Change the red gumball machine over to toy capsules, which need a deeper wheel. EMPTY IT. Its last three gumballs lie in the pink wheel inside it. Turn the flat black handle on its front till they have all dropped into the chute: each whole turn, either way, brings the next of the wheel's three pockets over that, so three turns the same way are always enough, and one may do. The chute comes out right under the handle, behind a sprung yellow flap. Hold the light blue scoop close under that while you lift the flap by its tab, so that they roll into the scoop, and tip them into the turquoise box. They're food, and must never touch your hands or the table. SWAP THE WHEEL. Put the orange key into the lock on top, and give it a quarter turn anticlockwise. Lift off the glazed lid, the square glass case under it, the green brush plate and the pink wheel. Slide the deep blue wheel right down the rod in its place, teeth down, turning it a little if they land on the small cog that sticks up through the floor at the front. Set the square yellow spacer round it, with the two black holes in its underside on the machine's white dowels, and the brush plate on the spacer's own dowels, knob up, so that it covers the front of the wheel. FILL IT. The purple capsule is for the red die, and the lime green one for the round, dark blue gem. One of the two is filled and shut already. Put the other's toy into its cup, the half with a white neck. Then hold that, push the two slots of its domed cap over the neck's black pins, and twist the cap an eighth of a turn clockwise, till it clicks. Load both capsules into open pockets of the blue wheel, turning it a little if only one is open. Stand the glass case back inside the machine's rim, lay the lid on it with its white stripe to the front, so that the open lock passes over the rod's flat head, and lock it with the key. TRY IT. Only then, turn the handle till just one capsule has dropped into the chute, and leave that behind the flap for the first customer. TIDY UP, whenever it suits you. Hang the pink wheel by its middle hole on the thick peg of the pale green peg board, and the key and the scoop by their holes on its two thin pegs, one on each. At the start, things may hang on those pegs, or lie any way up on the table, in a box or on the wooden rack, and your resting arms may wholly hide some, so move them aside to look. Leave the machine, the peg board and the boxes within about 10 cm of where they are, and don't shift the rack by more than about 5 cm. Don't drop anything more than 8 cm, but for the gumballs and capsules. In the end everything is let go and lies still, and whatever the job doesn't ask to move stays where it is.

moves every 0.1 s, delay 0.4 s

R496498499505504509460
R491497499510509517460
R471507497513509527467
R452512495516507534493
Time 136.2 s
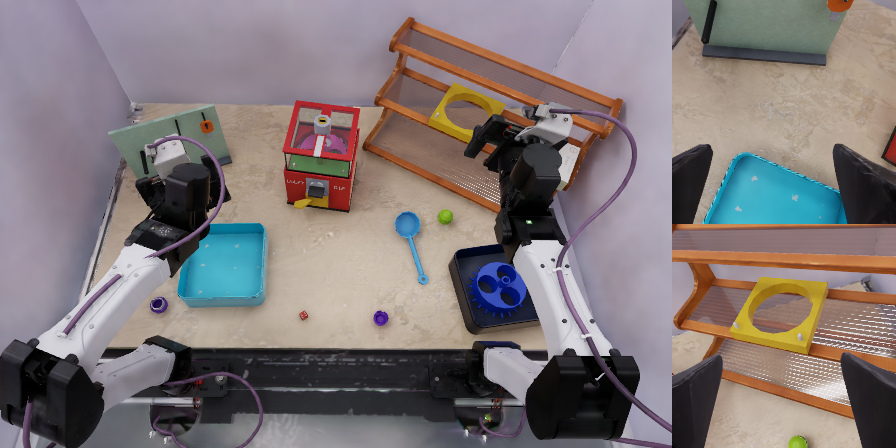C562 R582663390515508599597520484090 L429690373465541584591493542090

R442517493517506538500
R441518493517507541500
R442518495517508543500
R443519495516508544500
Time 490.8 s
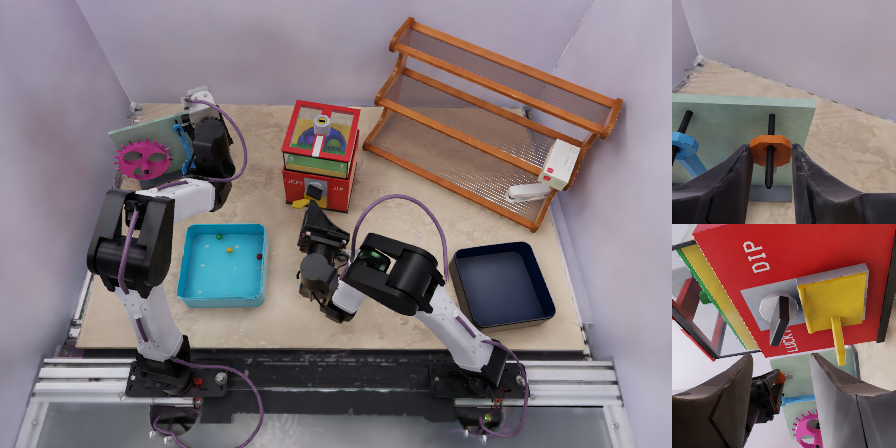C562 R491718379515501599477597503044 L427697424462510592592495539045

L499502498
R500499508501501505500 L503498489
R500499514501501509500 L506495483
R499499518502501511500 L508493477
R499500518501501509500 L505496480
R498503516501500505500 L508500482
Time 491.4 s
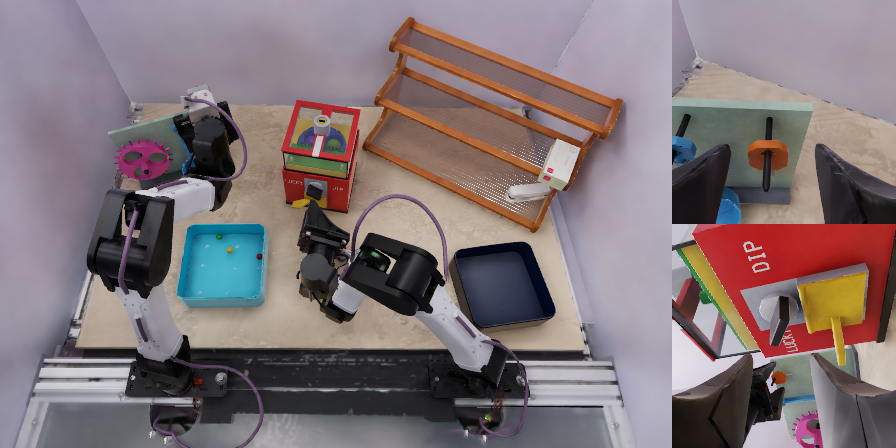C562 R491718379515501599476597503044 L428696424462509592592495539063

R497508513 L507506484497499501500
R497509512 L506509483496499501500
R497509513 L506507483496499501500
R497508512 L505504484497499501500
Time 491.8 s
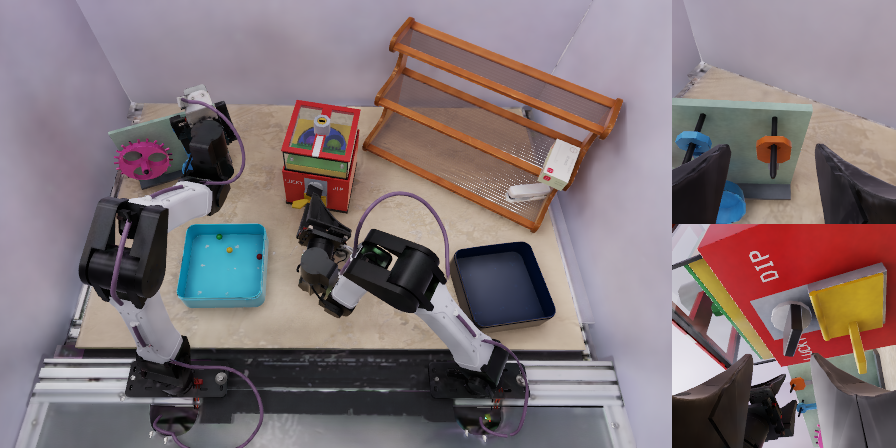C562 R492715382517500599466594506044 L428691420462507592592494538063

R497509512 L505504485
R497509512 L506506485497499500500
R497510511 L505508487496499500500
R497510509 L504510489496499501500
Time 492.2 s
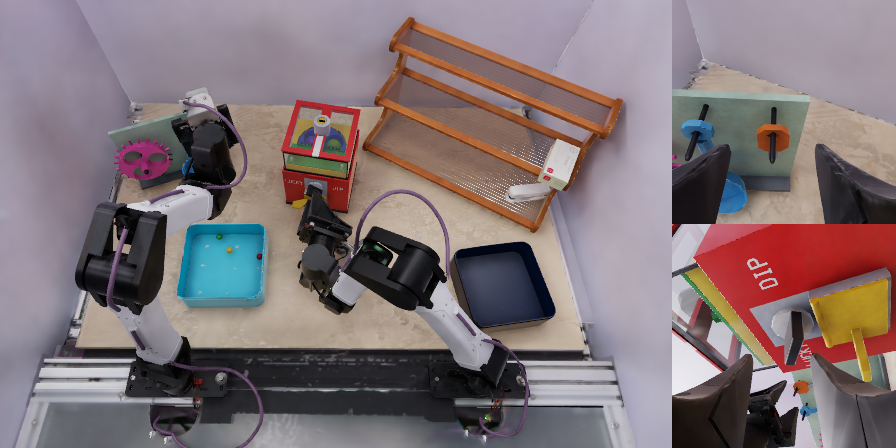C562 R493715384517500599465593506044 L430690417462508592592494539063

R496510507 L503510491497499500500
R496510506 L502511492
R496510506 L503511492
R496510506 L503510493
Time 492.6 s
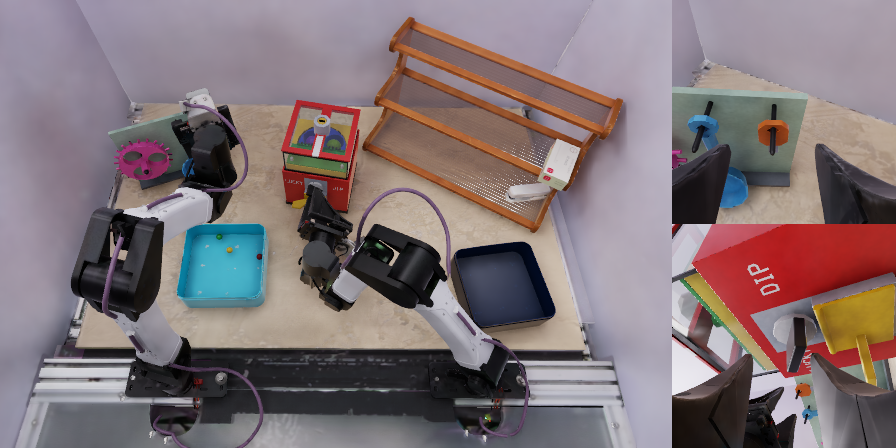C562 R493715385517499599464593507044 L430689415461508592592494539063

R497509505 L503508494
R499506504 L502504497
R500502502 L500501498
hold
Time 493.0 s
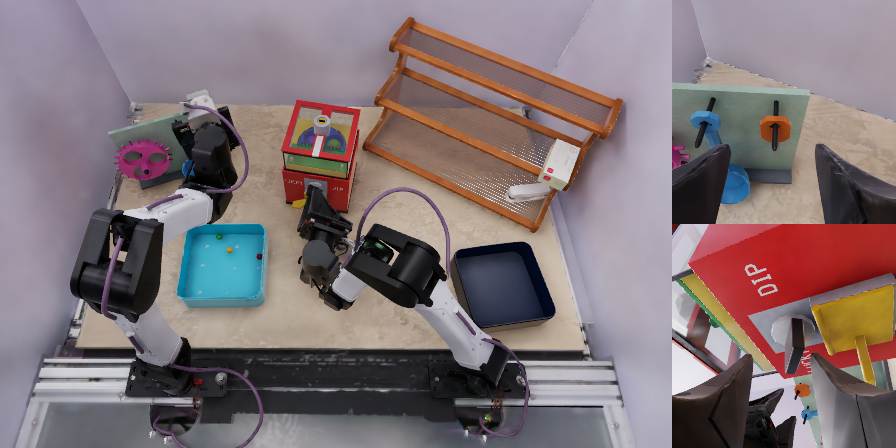C562 R492716386516500599465593506044 L431690414461509592592495540063

hold
hold
hold
hold
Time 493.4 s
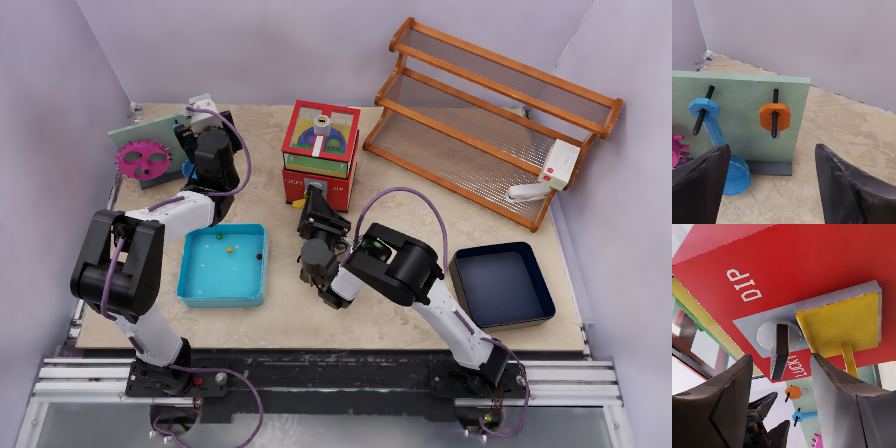C562 R492718387516501599467594505044 L431692413461510591592496540063

R500499500500501501460
R500499500500501501460
R500499500500501500469
R500501499500501499491
R500501499500500499491
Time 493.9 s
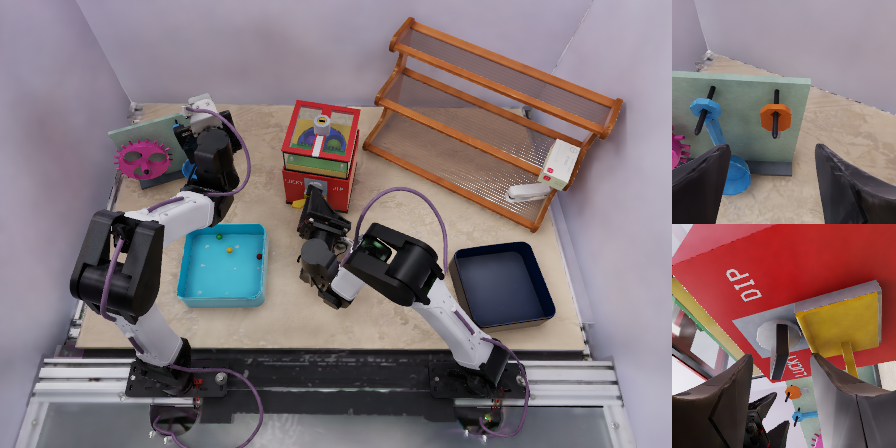C562 R492718387516501599467594505031 L431691413461510591592495540063

R500501499500500499491
R499504499496500482491
R499508500493500464491
R500508499489500445491
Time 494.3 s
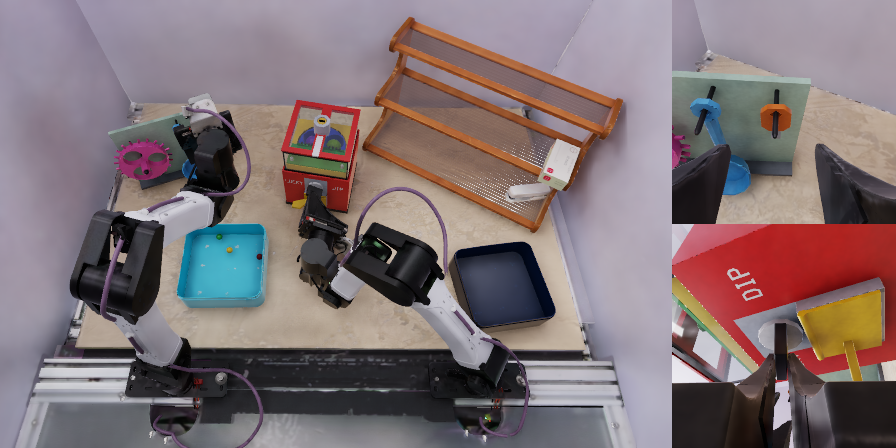C562 R492717387516500599465594505009 L431691413461510591592495540063

R502507499487500432491
R503506499484500424491
R503506499483499420491
R504505499483499418491
R504504499483499418491
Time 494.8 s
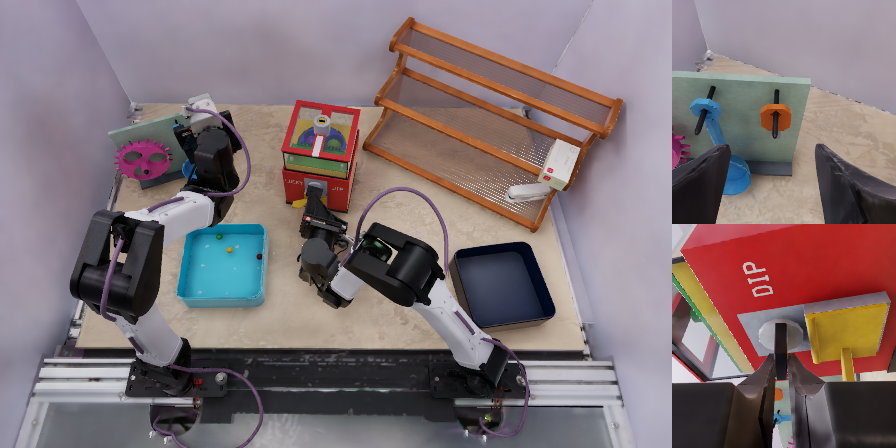C562 R492717387518499598494600502009 L431691413461510591592495540063

R504503499483499418491
R504502499483500418491
R504501499483500419491
R504500499484500420491
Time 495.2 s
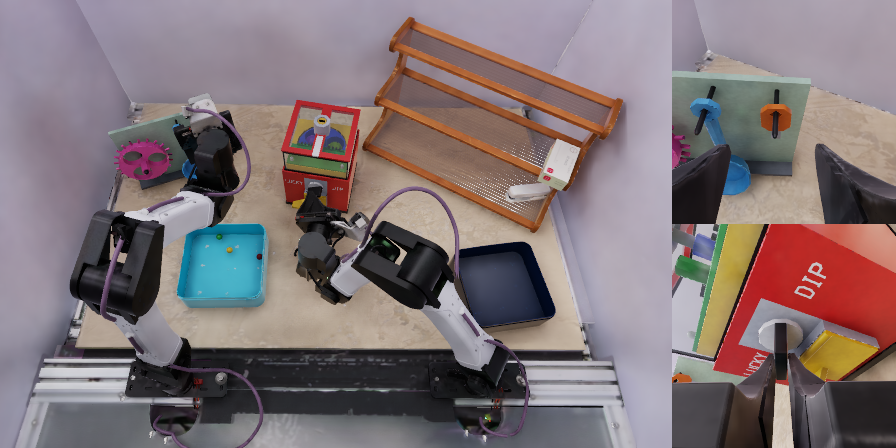C562 R492717387518500598550586491009 L431691413461510591592495540063

R503499499484500421491
R502498499485500422491
R501497499486500424491
R500496499487500425491
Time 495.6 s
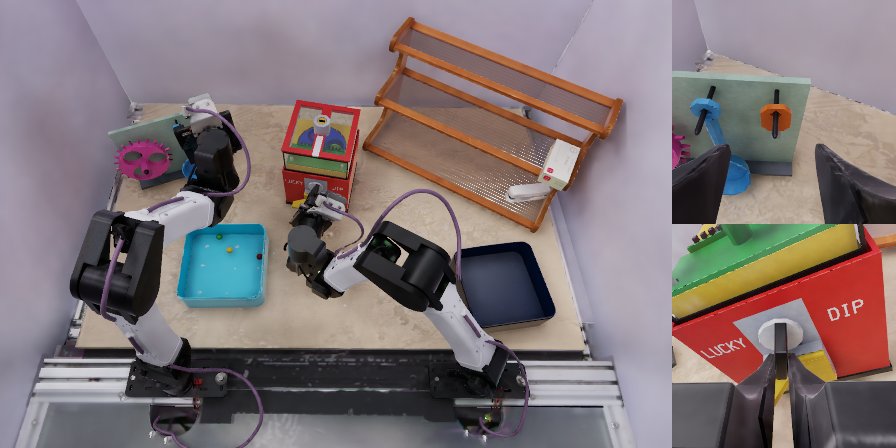C562 R491716387518500598596522482009 L431691413461510591592495540063

R499497499488500430491
R498497500489500434491
R498498500491500445491
R497499500493500455491
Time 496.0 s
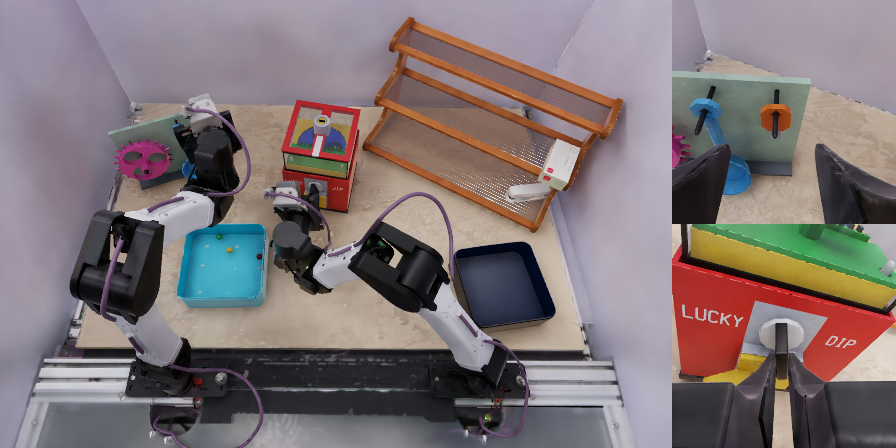C562 R491716387517501598590459484009 L431691413461510591592495540063

R498500500495499470491
R497500499497499481491
R497500499499499490491
R497500500499499494491
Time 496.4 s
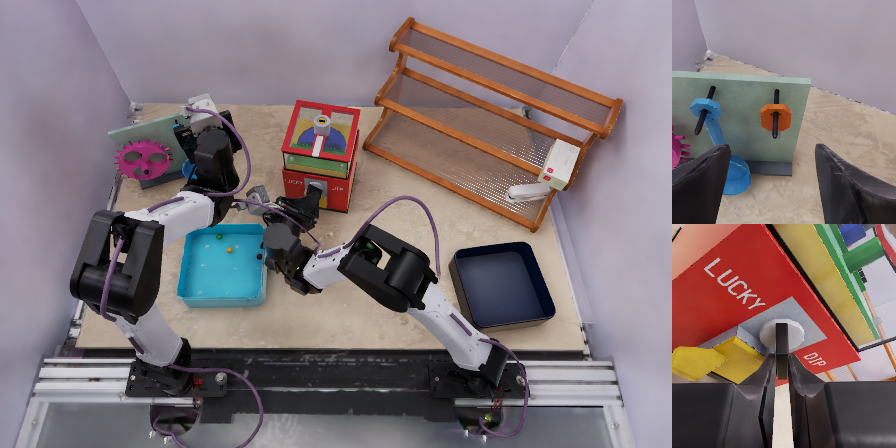C562 R490717387518500598546411492009 L431691413461510591592495540063

R498500500
R497500499
R497500499
R497500500
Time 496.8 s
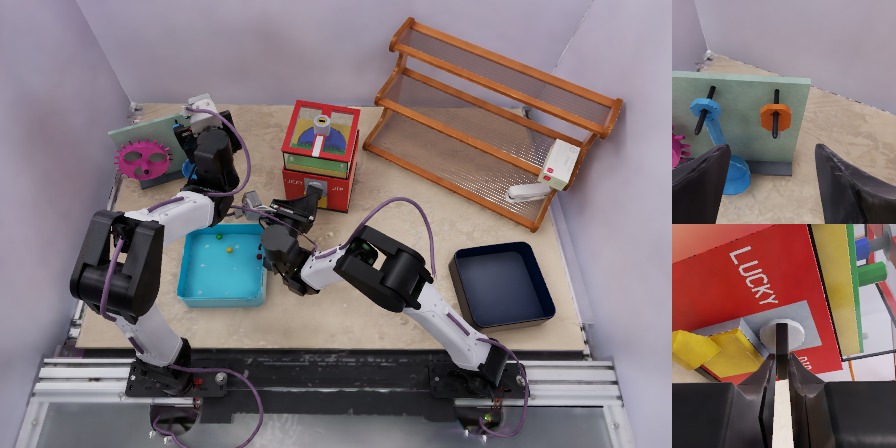C562 R490717387518500598530405495009 L431691413461510591592495540063

R498500500
hold
hold
hold
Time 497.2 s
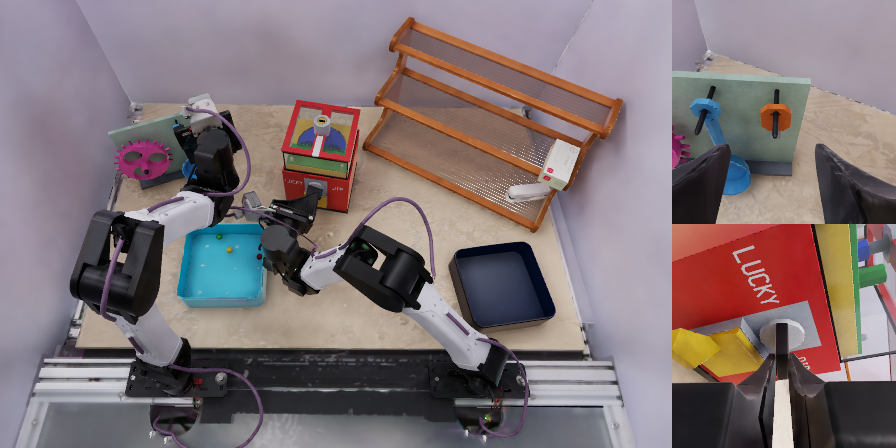C562 R490717387518500598530405495009 L431691413461510591592495540063

hold
R499500500501499501540
R499500500501499501540
R499500500501499501540
R501498500501500502512
R501496500501501502508
R502497499
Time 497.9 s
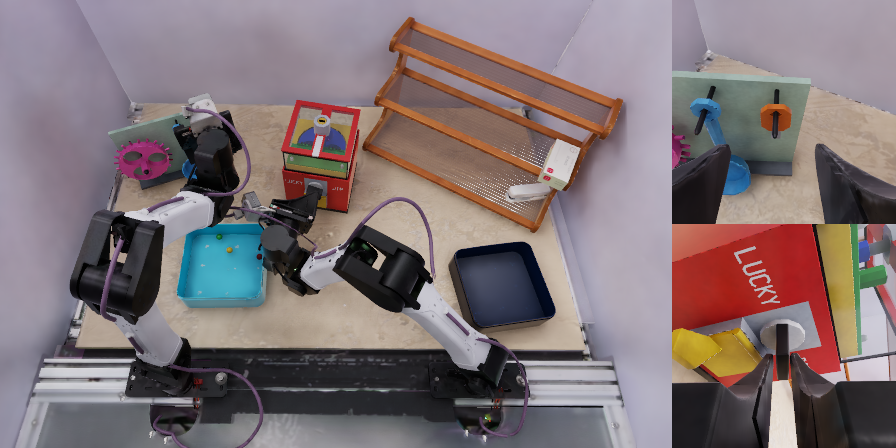C562 R490717388518500598529404495046 L431691413461510591592495540063

R501497499
R502497499
R502498500
R500500500503500519500
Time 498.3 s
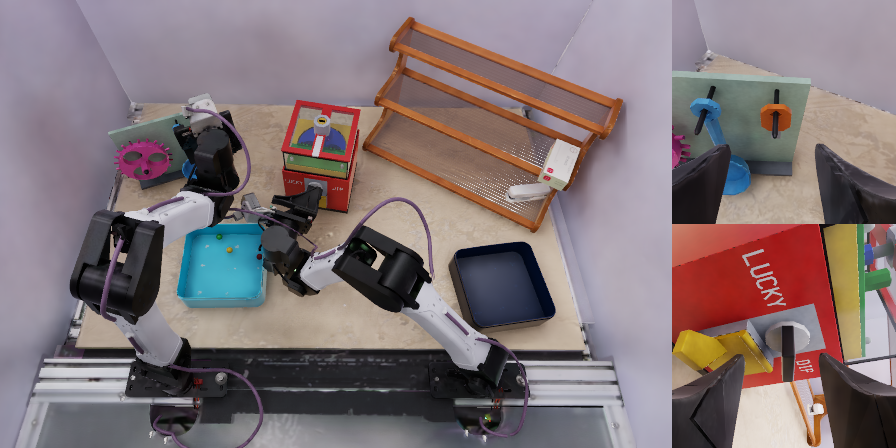C562 R489718388517500599529405495057 L431691413461510591592495540063

R498503500506500537500
R497500500510500557500
R498496500512499570500
R499490499513499578500
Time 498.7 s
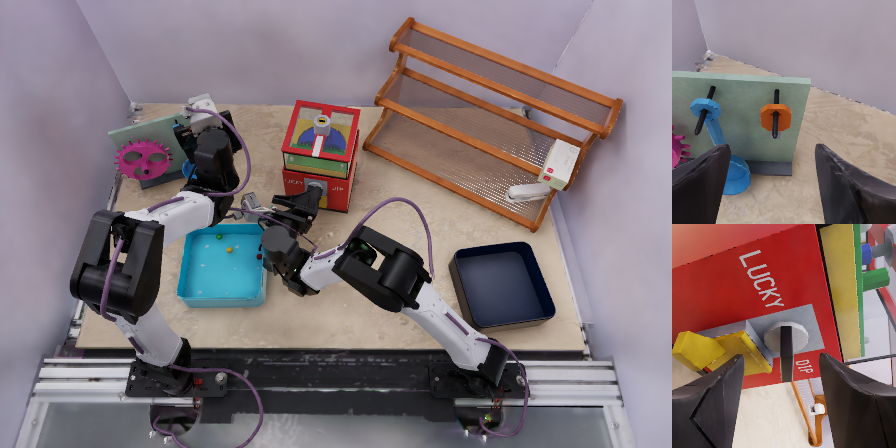C562 R489717388517500599532405494057 L431691413461510591592495540063

R498486500515498583500
R498485502515498585500
R501486503515498586500
R504487503515499586500
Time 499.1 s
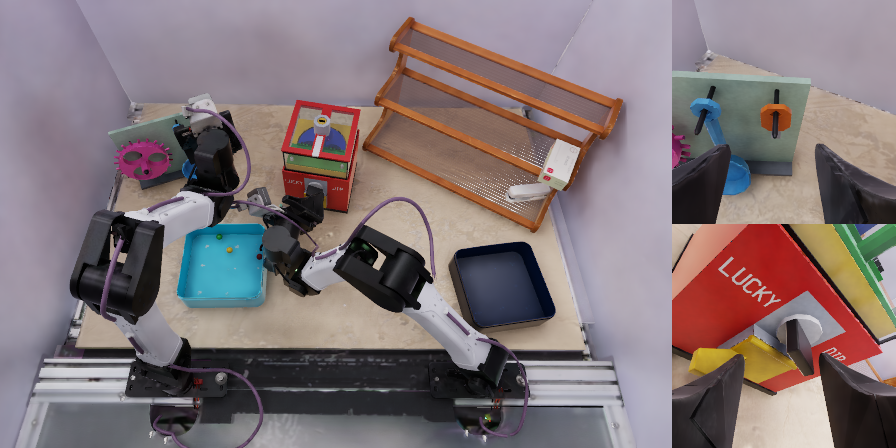C562 R489719387518500598575435486057 L431691413461510591592495540063

R504486503515499586500
R504486502515499586500
R504486501516498586500
R506486500516498585500
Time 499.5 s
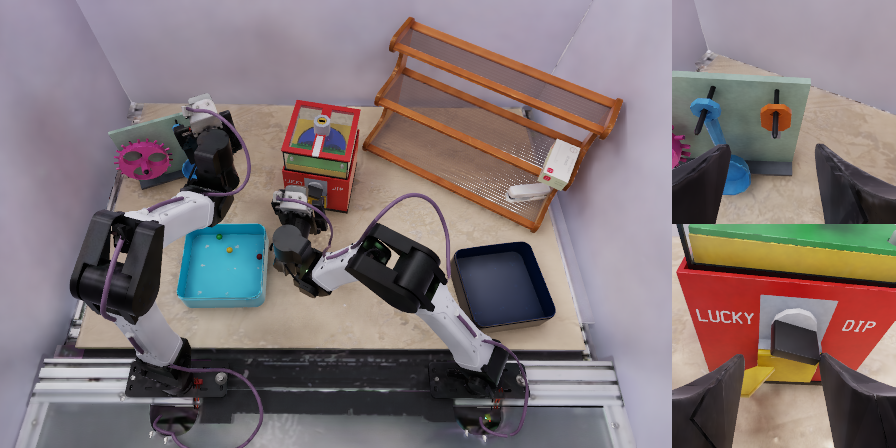C562 R489718387517500599599497483057 L431691413461510591592495540063

R507487500515499585500
R508492500514499580500
R508500500512499574500
R508508501509499560500
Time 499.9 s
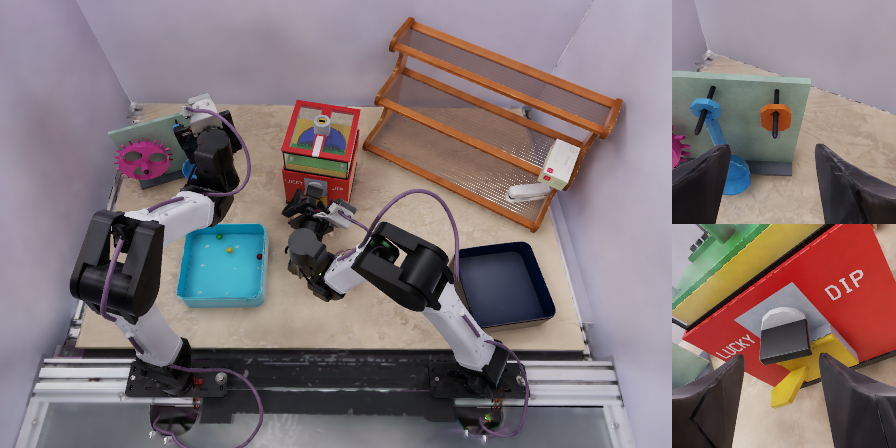C562 R490717387517500599564576489057 L431691413461510591592495540063

R508517500506499547500
R507518501503499530500
R506515501502499519500
R505511501500499510500
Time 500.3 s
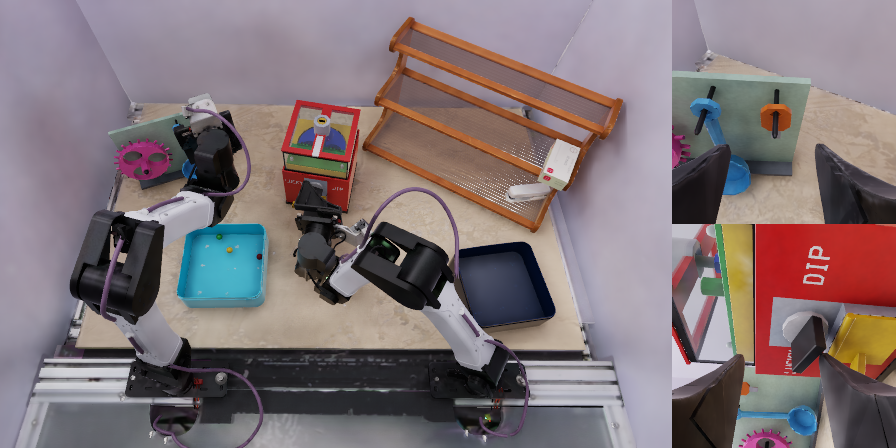C562 R490713387517499599496600502057 L431691413461510591592495540063

R505509502499499505500
R504508502
R504509502
R504510502498500498500
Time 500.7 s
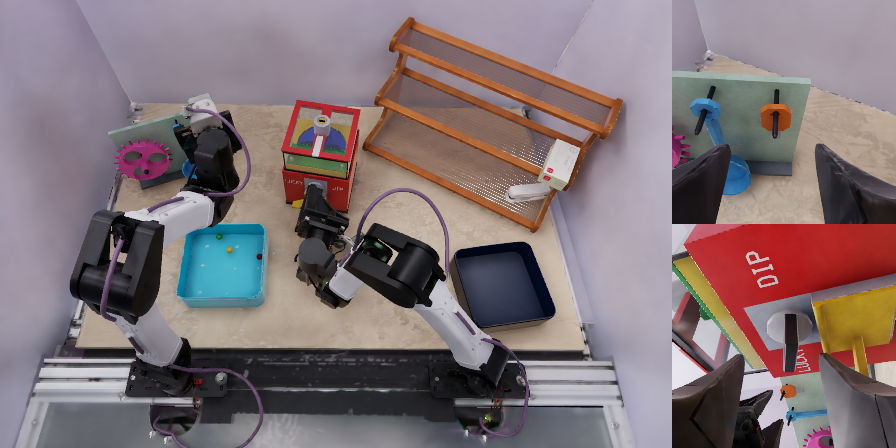C562 R491715387517499599472596505057 L431691413461510591592495540063

R504510502498500497500
R503510501498500496500
R502509499498500496500
R501508499498500497500
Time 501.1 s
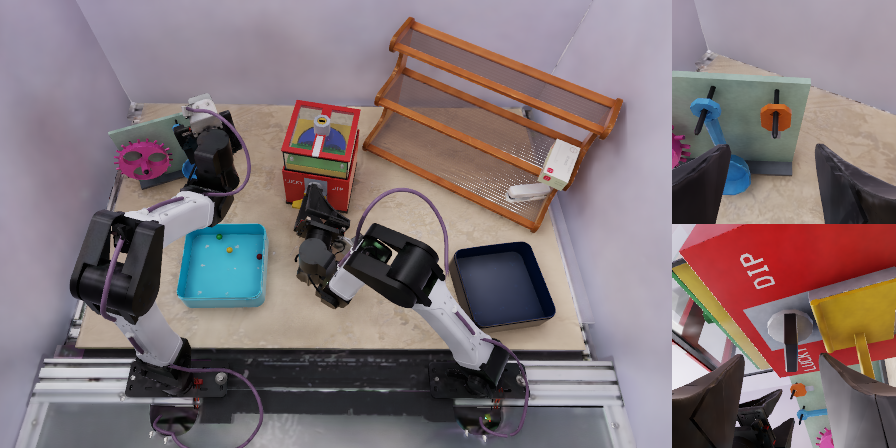C562 R491715387516499599466594506057 L431691413461510591592495540063

R500506499
R500503499
hold
hold
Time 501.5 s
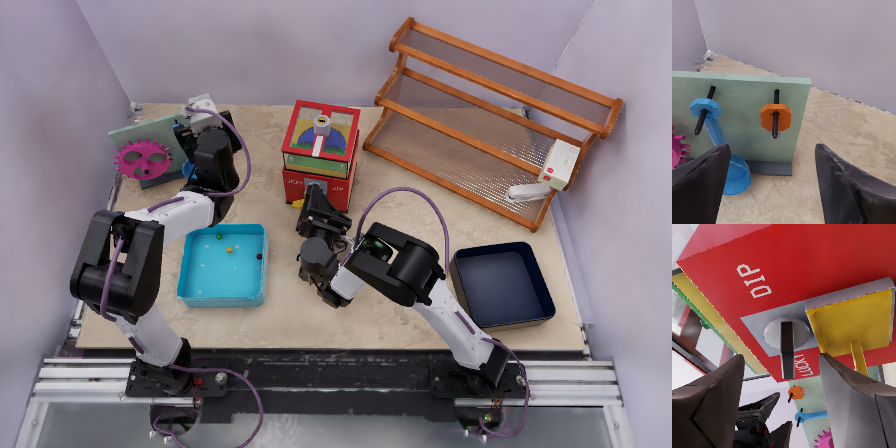C562 R492717387517500599468595505057 L431691413461510591592495540063

hold
hold
R500499500500500500460
R500499500500500500460
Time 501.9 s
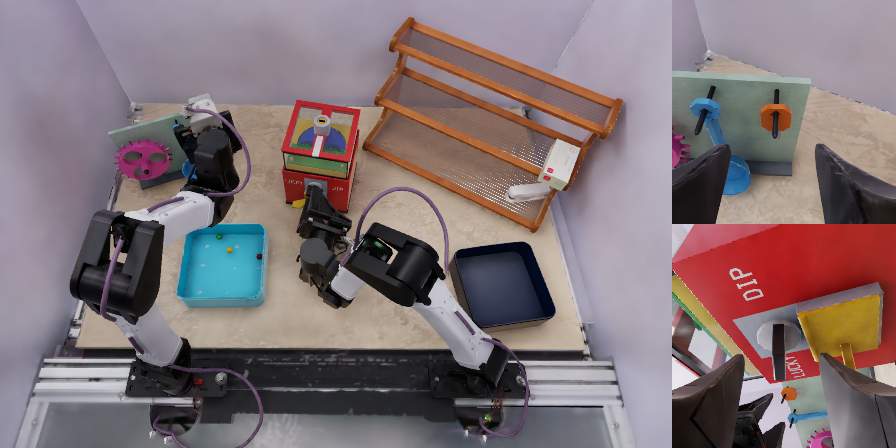C562 R492718387517501599469595504057 L431691413461510591592495540063

R500499500500500500460
R500499500500500500481
R500499500500500500487
R499500500500500499491
R499500500500500499491
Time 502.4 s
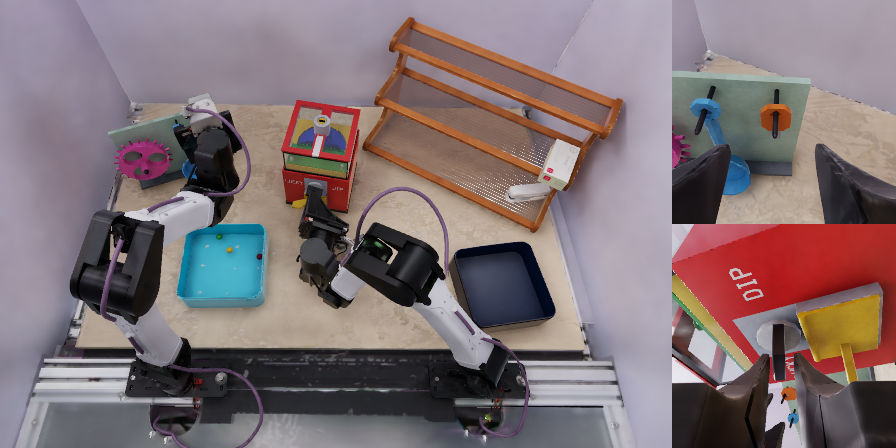C562 R492718387517501599469595504016 L431691413461510591592495540063

R499500500500500499491
R499504500497500480491
R499508500493500462491
R500507500489500442491
R501507500486500429491
R502506499484500419491
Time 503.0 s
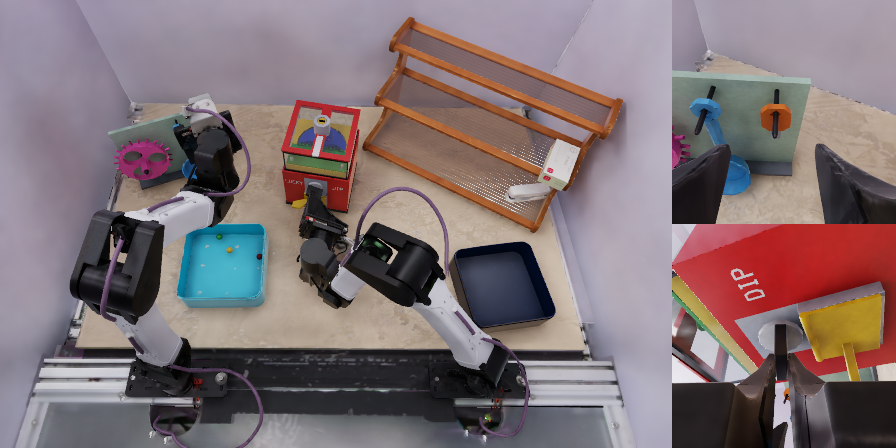C562 R492717387517501599470595505009 L431691413461510591592495540063

R503506499483500415491
R503504499483500414491
R504504499483501413491
R504502499483501413491
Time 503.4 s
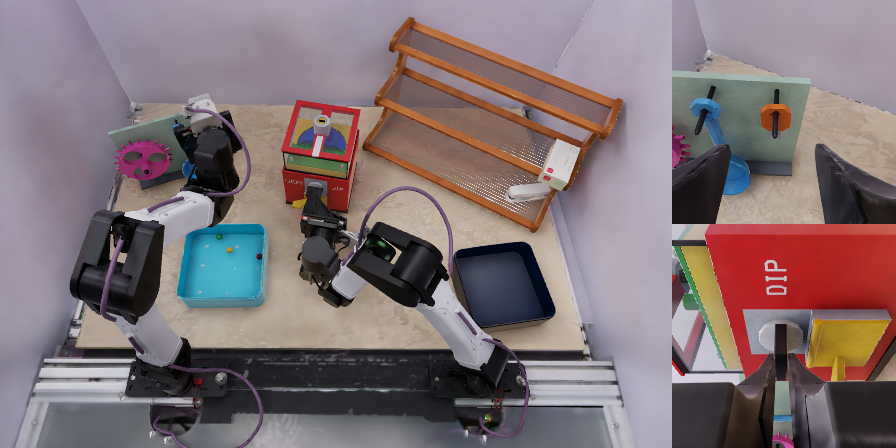C562 R492717387518500598518598497009 L431691413461510591592495540063

R504501499483501413491
R503500499483502414491
R503499499484502414491
R502499499484502415491
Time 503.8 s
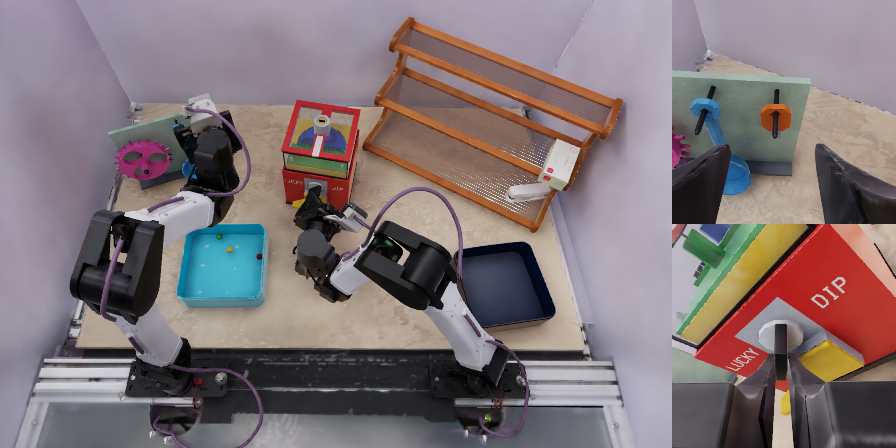C562 R492716387517499599579560487009 L431691413461510591592495540063

R502498500486502417491
R500498500487502422491
R499498500488502427491
R498499500490502439491
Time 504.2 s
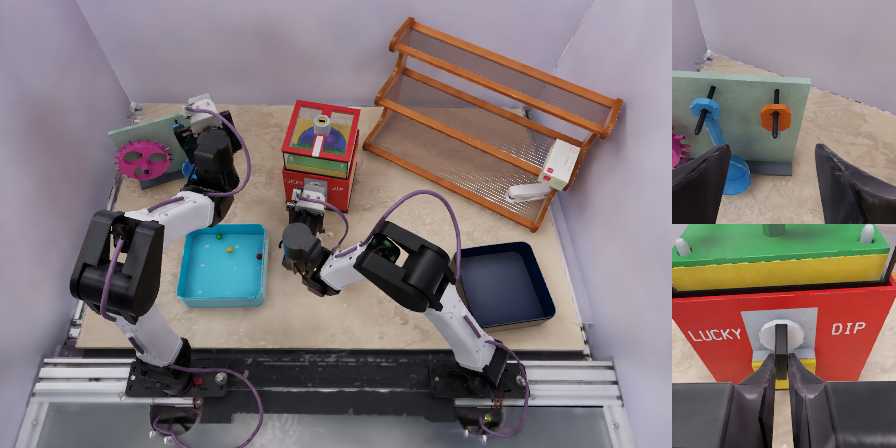C562 R491716387516500599598487484009 L431691413461510591592495540063

R498499500492501450491
R498500500494501466491
R498501500496501479491
R498500500498501488491
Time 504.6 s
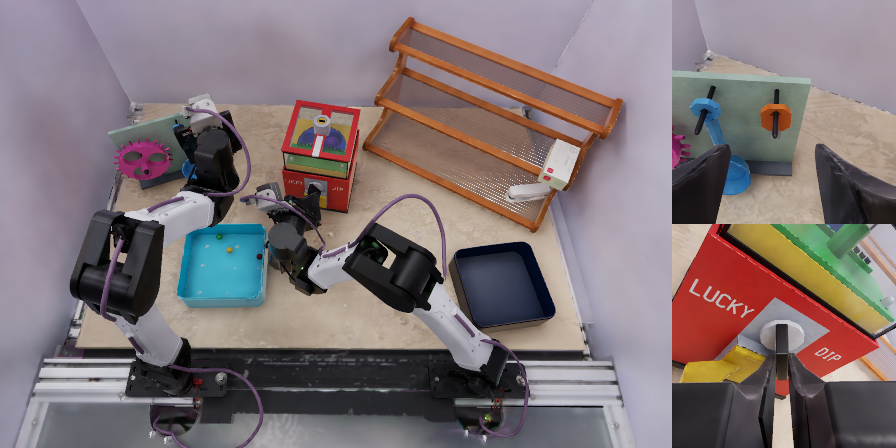C562 R490716387516500599566425489009 L431691413461510591592495540063

R498500500499501493491
R498500500500501496491
R498500500
R498500500
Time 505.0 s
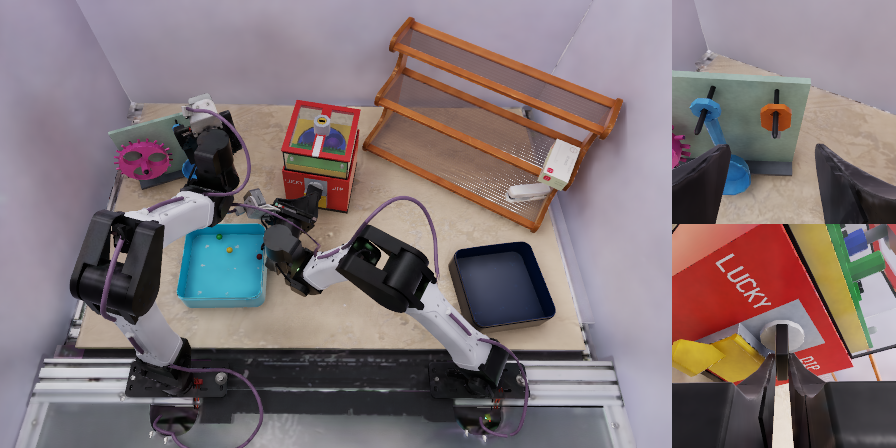C562 R490716387516500599545411493009 L431691413461510591592495540063

hold
hold
hold
hold
